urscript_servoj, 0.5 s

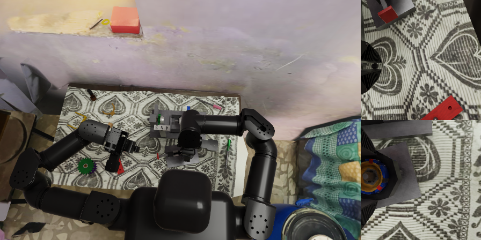R joints -91 -16 93 -106 64 -85 31, 287 -21 87, -1 0 -100, -100 4 1, 65. L joints -80 82 -85 -127 -28 -56 -59, 275 237 119, 5 -21 -98, 25 95 -19, 9. Camera 68 15 1243, 32 1 -95, 6 -100 1
servoj([-1.5884, -0.2751, 1.6229, -1.8558, 1.1201, -1.4857, 0.5419]) # right
rq_move(81) # right
servoj([-1.3911, 1.4227, -1.4823, -2.2167, -0.4896, -0.9701, -1.0229]) # left
rq_move(231) # left

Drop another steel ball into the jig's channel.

rq_move(82) # right
servoj([-1.3235, 1.3454, -1.4285, -2.2939, -0.4817, -0.8326, -1.0219]) # left
rq_move(249) # left
